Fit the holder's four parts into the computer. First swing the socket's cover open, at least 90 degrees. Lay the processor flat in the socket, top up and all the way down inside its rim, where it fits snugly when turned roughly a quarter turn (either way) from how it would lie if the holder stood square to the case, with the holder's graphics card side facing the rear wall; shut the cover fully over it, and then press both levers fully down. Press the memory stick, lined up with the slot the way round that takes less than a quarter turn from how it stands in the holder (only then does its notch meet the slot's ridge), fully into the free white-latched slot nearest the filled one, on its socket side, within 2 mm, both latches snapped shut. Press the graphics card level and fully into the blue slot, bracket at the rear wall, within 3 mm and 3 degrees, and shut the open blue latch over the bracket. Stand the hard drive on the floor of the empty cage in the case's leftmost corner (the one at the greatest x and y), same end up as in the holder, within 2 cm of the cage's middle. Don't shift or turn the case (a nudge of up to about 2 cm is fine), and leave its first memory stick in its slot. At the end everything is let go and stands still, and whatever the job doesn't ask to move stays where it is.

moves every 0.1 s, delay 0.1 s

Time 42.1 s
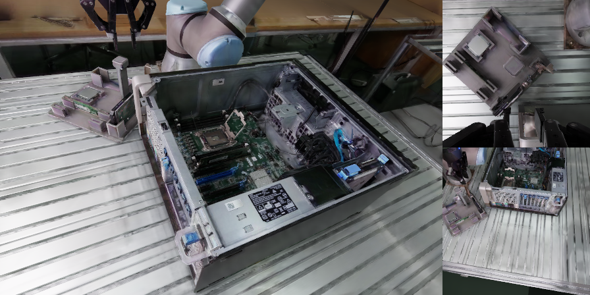C548 R458573375500600500594500535031

R430501530500542500500
R439506525499537500500
R446513521499532500500
R463534514500522500500
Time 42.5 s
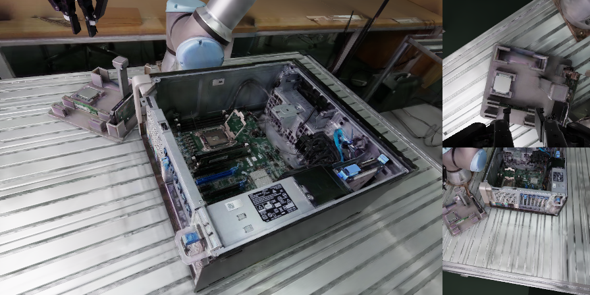C548 R434575385500600500599500484031

R475550510500515500500
R490564505500506500500
R495566502
R500559499
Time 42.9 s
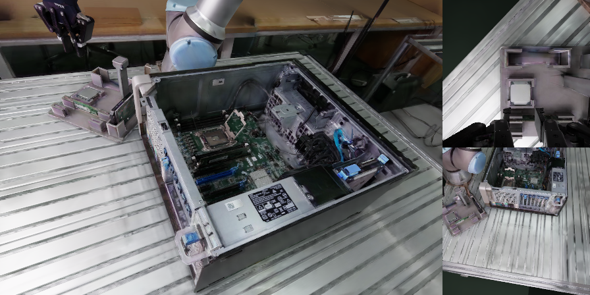C548 R425596389500600500594500467031

R500549499
R501531499
R501521499
R500508499
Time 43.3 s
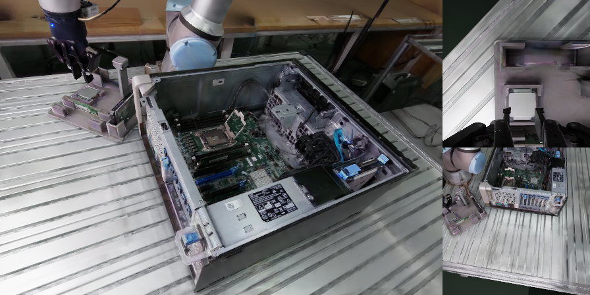C548 R425609389500600500594500467031

R500504499
hold
hold
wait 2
R500506500500501500524
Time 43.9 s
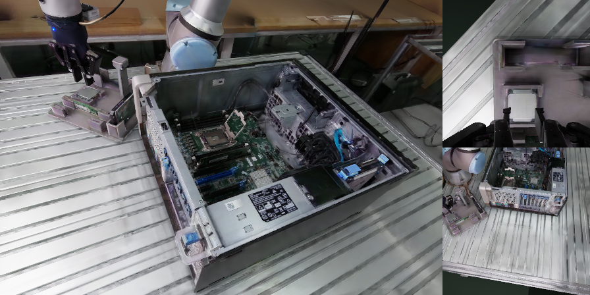C548 R425611389500600500594500467031

R501512500500501500524
R501519500500501500523
R501522500500501500508
R500519500
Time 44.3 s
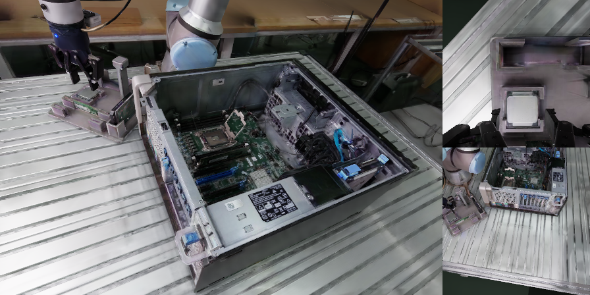C548 R425615389500600500594500466056

R501513500
R500508500
R500506500
R500504500
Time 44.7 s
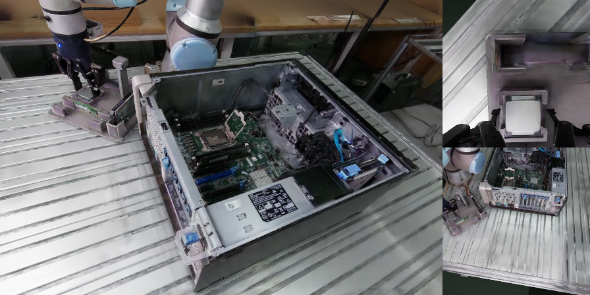C548 R425621389500600500594500465056

hold
hold
hold
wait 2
R500500500500500500478
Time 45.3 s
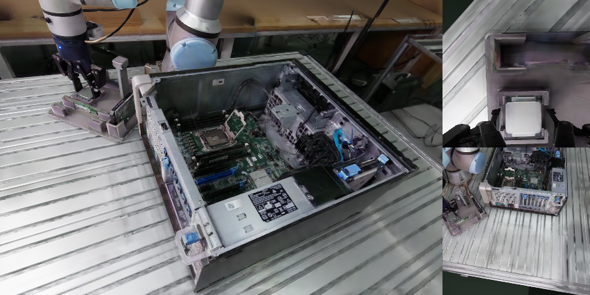C548 R426621389500600500594500465056

R500500500500500500478
R500500500500500500480
R500500500500500500490
R500499500500500500491
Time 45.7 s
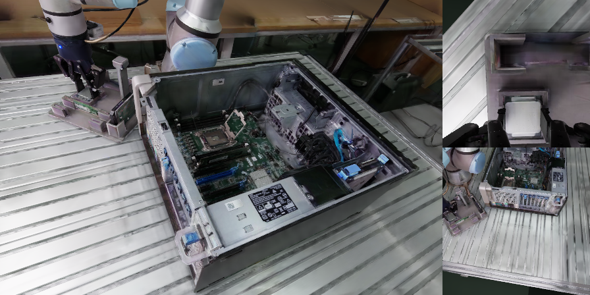C548 R426621389500600500594500465043

R499499500500500500491
hold
hold
hold
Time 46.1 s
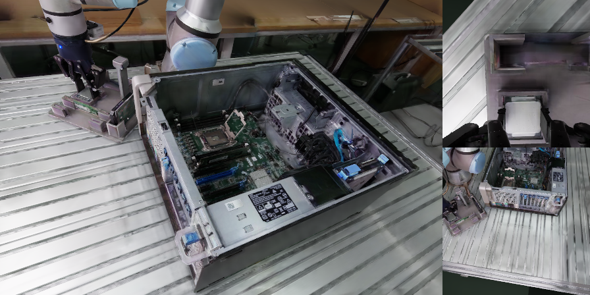C548 R426621389500600500594500465043

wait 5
R500496500
R500492500
R500487500
R500487500
R500491500
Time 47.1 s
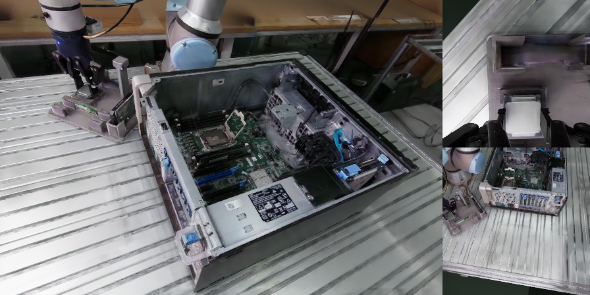C548 R426618388500600500594500466043

R499497500
hold
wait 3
R500492500
R500485500
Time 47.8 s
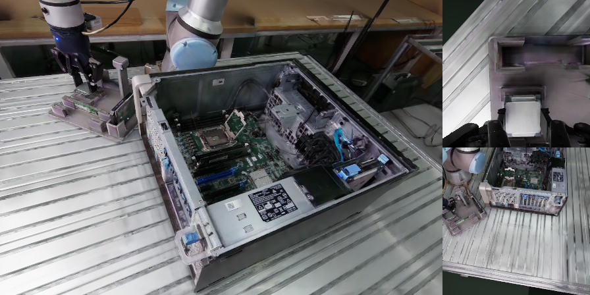C548 R426616388500600500594500465043

R500465500
R500452500
R500433500
R501426500
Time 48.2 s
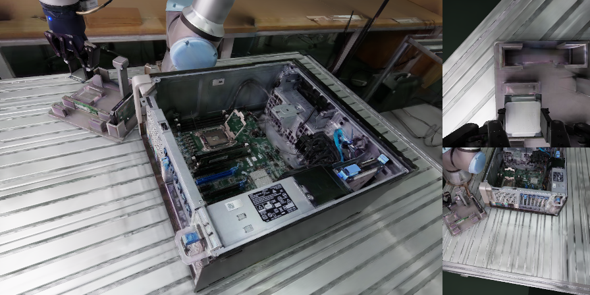C548 R425602388500600500594500465043

R508426498500494500490
R514433495500489500490
R531453489500477500490
R543468484500470500490
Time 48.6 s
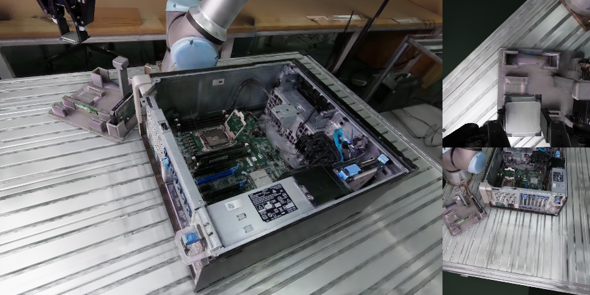C548 R429577387500600500597500475043

R558488479500459500490
R562495477500455500490
R566501477500452500490
R567501477500453500490
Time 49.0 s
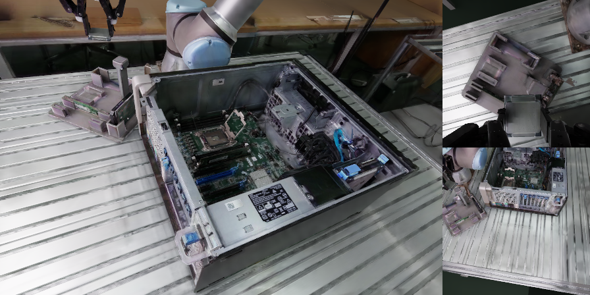C548 R449571380500600500597500525043

R567501477500452500490
R567502477500452500490
R567502478501452500490
R566501478501453500490
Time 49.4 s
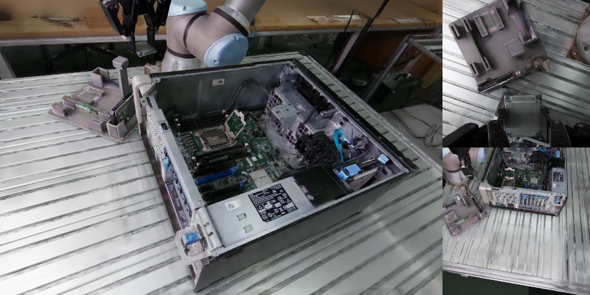C548 R474571371500600499564500577043

R566500477501452500490
R565500476500452500490
R565502477500453500490
R563502478500455500490
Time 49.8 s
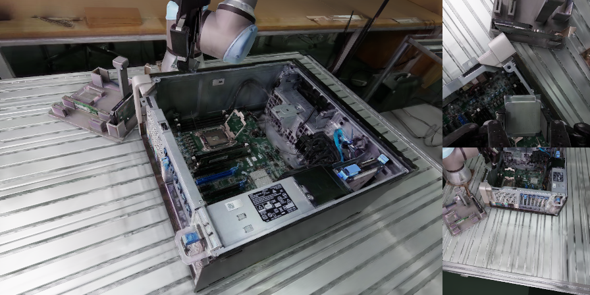C548 R498571362500600500508500600043

R553515482500462500490
R544528484500468500490
R527551491500480500490
R516564496501488500490
